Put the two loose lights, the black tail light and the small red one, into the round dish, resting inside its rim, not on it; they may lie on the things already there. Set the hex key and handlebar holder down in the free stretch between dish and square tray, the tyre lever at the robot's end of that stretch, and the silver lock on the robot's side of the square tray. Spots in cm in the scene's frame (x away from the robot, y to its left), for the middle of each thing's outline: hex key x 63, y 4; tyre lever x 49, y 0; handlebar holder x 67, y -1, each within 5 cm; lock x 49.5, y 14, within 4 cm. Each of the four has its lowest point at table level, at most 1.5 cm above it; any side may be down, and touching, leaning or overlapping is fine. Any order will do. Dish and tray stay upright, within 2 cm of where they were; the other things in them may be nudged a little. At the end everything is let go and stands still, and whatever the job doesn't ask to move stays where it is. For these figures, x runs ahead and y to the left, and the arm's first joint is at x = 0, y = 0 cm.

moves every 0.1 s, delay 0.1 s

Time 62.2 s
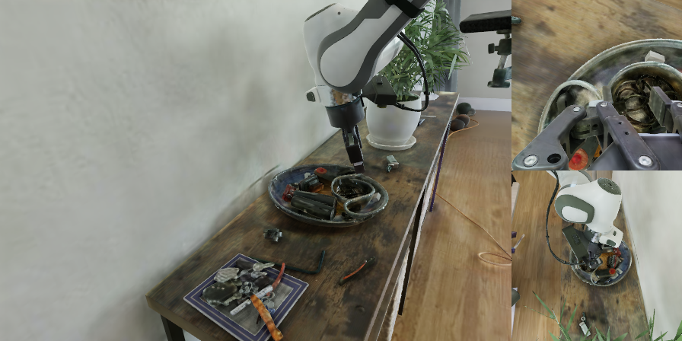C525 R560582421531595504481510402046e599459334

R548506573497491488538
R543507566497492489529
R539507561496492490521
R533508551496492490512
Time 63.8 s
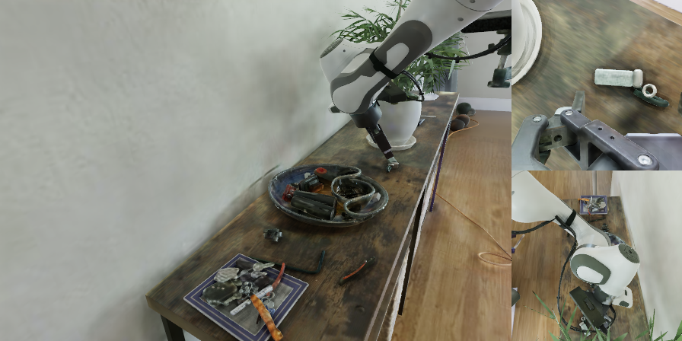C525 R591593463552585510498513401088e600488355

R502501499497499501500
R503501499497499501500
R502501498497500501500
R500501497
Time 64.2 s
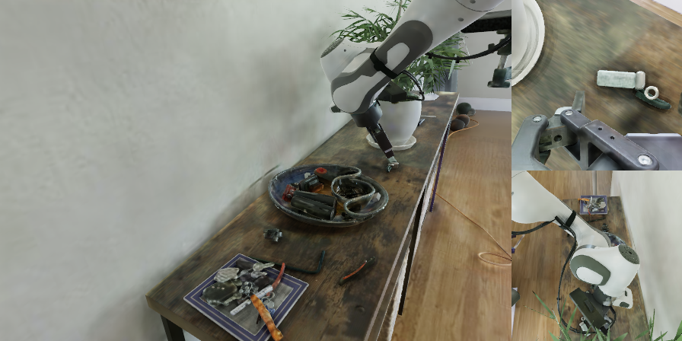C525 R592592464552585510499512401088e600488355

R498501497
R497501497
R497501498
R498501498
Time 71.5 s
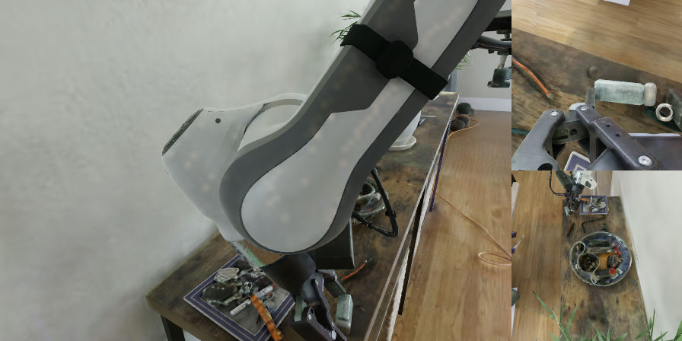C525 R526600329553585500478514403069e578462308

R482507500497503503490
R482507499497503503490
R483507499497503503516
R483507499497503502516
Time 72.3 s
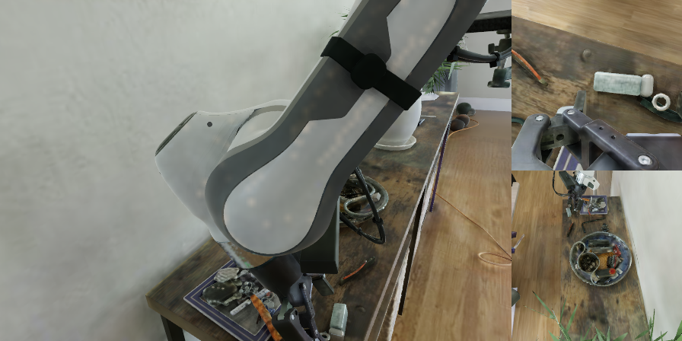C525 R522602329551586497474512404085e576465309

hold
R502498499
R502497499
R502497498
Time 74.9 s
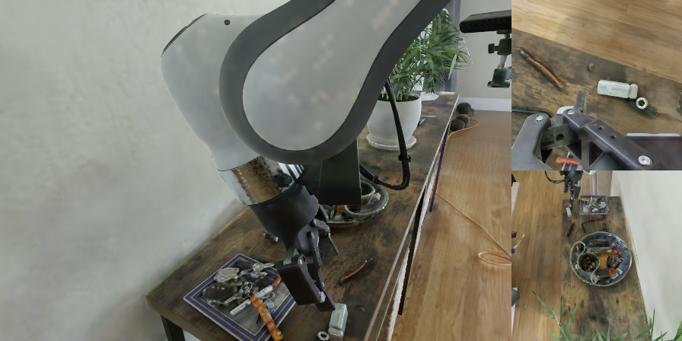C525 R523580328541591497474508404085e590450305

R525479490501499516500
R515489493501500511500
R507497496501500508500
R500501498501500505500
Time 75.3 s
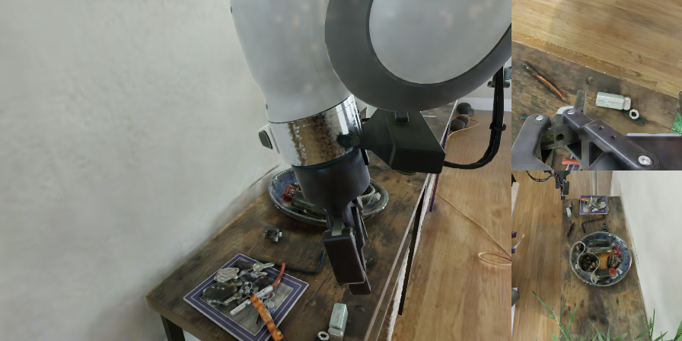C525 R531572325530595498474506404085e605440300

R496504499500500504500
R494504500500500504500
R493503501500500504500
R495502501
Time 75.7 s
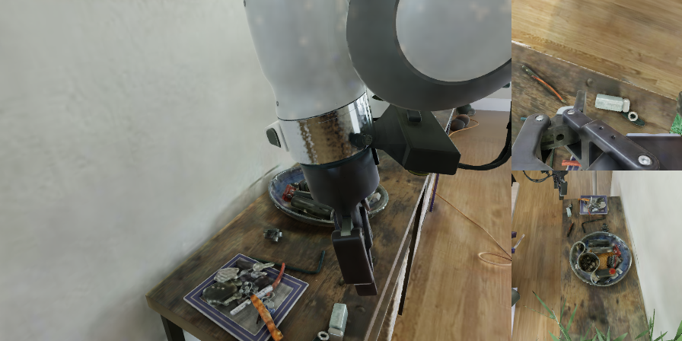C525 R532572325528596498474506404085e607438299

R497501500
hold
hold
hold
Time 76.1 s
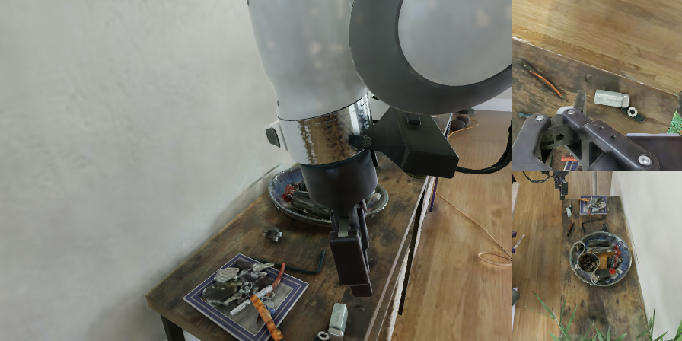C525 R531573325526596498474505404085e607438299

hold
hold
hold
hold
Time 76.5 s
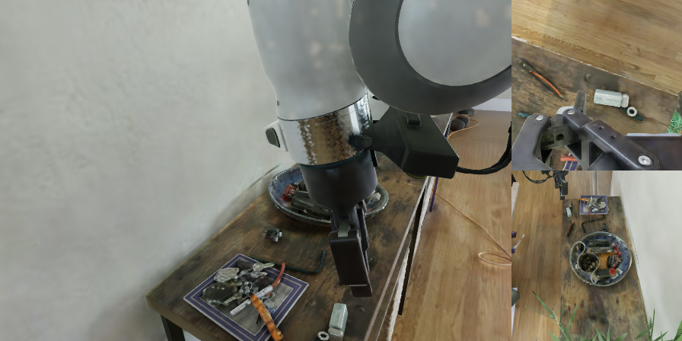C525 R531573325526597498474505404085e607438299

hold
hold
hold
hold
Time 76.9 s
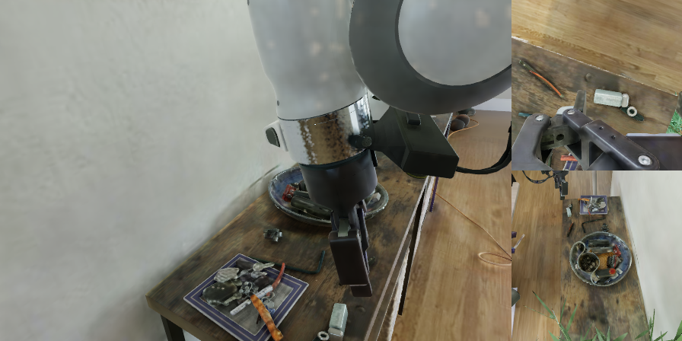C525 R531573325526597498474505404085e607438299

hold
hold
hold
hold
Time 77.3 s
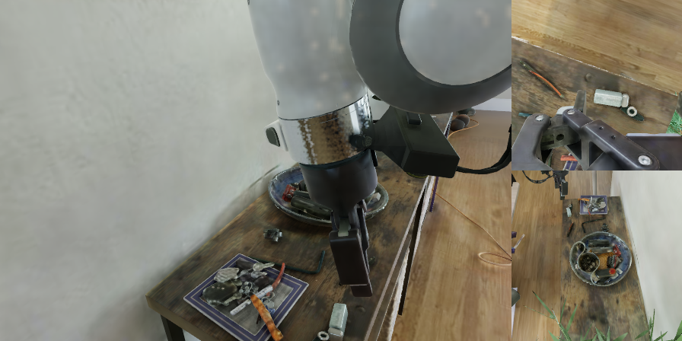C525 R531573325526597498474505404085e607438299

done
